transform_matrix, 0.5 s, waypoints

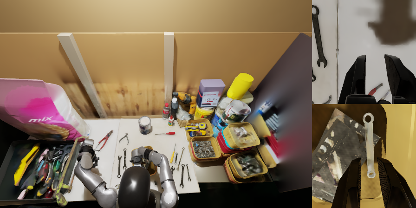R 227 51 44, -11 -1 -99, -19 98 1, 18. L 206 336 132, -18 -4 -98, -18 98 -1, 21. Camera -50 -61 1051, 66 0 -75, 3 -100 2
right matrix: -0.975 -0.190 -0.113 0.227 -0.190 0.982 -0.012 0.051 0.114 0.009 -0.993 0.044; gripper: 0.018
left matrix: -0.968 -0.178 -0.176 0.206 -0.174 0.984 -0.039 0.336 0.180 -0.007 -0.984 0.132; gripper: 0.021

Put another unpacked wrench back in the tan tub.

right matrix: -0.979 -0.179 -0.099 0.231 -0.178 0.984 -0.019 0.050 0.101 -0.001 -0.995 0.055; gripper: 0.019
